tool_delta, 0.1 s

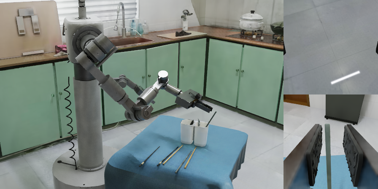R 372 700 1680, 79 27 -55, -56 -3 -82, 20. L 76 948 2474, 71 66 24, 29 4 -96, 94. Base. Camera 930, 0 34 94, 100 0 0

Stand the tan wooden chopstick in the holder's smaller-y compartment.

R500500500500500500499 L500500500500500500500
